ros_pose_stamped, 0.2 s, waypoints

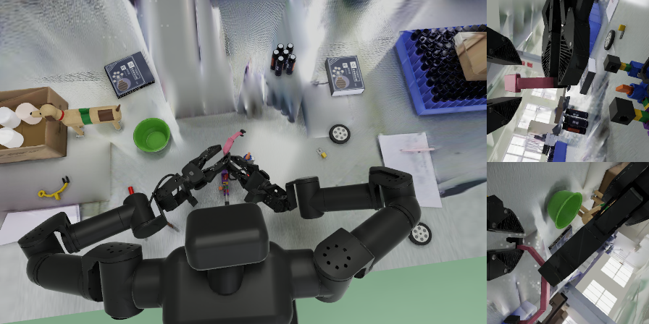R 376 -2 181, 68 71 -20, 67 -48 57, 21. L 385 18 239, 66 -73 -17, 69 68 -24, 42. Camera 43 -41 1224, 30 -1 -96, -4 -100 -1
right_pose: {position: {x: 0.3765, y: -0.0025, z: 0.1813}, orientation: {x: -0.584, y: -0.507, z: -0.631, w: 0.061}}
right_gripper: {position: 0.0207}
left_pose: {position: {x: 0.3851, y: 0.0180, z: 0.2393}, orientation: {x: 0.221, y: 0.731, z: -0.330, w: 0.554}}
left_gripper: {position: 0.0424}

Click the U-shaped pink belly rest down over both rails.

right_pose: {position: {x: 0.3765, y: -0.0026, z: 0.1814}, orientation: {x: -0.583, y: -0.507, z: -0.631, w: 0.061}}
right_gripper: {position: 0.0000}
left_pose: {position: {x: 0.3980, y: 0.0057, z: 0.2388}, orientation: {x: 0.221, y: 0.730, z: -0.329, w: 0.557}}
left_gripper: {position: 0.0423}
